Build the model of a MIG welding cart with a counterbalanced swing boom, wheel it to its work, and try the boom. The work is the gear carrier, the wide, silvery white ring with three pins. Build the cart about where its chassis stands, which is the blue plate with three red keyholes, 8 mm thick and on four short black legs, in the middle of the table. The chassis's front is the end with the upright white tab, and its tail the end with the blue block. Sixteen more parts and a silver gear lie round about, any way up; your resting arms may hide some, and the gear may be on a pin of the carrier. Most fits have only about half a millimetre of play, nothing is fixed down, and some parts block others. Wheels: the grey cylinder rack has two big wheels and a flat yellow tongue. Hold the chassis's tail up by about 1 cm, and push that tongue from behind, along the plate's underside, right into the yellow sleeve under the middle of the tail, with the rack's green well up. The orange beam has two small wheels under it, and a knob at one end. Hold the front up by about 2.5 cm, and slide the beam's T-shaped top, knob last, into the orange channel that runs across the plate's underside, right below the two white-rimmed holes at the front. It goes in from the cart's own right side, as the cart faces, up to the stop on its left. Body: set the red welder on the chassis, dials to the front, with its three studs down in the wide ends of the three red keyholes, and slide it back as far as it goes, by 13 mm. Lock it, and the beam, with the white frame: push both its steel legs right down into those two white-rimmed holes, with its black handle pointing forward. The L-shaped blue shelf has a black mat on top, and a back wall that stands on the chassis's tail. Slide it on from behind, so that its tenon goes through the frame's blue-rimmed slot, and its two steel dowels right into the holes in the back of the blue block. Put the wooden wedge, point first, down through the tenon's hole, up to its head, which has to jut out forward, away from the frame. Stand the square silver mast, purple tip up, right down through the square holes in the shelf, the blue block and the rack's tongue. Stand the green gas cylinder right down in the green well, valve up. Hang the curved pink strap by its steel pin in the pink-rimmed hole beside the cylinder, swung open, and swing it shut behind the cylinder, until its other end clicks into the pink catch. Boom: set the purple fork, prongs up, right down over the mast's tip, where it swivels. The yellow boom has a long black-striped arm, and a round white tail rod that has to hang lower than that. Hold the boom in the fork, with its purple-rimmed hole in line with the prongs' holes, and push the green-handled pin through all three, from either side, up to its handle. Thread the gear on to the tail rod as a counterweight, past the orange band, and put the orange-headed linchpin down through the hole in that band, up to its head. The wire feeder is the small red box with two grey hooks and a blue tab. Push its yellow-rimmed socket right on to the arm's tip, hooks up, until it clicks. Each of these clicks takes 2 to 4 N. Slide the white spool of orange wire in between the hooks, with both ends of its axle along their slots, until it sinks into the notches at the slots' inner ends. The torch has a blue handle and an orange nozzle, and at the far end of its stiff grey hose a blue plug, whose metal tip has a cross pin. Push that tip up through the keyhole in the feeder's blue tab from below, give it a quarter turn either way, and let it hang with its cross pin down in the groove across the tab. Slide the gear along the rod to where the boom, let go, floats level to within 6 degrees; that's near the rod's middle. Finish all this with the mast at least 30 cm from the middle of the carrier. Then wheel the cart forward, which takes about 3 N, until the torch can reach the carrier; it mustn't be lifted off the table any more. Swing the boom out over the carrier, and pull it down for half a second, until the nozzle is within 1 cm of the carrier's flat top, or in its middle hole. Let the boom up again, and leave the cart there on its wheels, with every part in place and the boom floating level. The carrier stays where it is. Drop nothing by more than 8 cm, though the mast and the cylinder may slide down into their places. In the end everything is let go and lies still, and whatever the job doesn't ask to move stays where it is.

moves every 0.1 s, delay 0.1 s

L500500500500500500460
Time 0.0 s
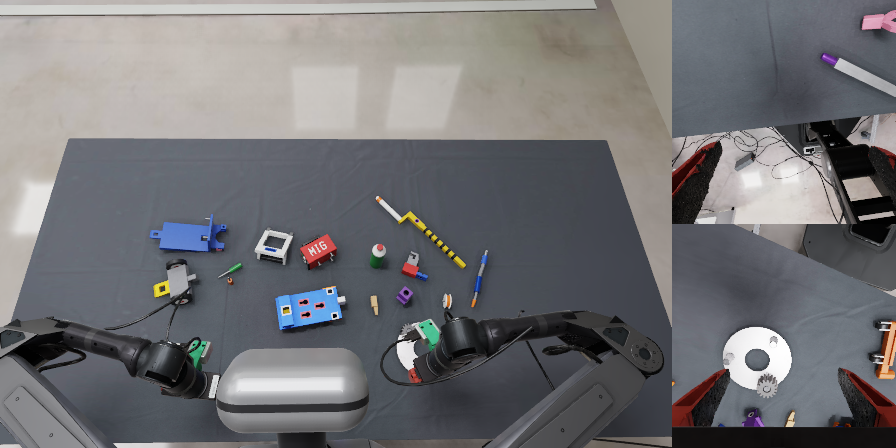C563 R557756291499600496407498462098 L434759279507599492599492489098

L501500499500500500460
L501500499500501500460
L501500499500501500474
L500500499500500500487
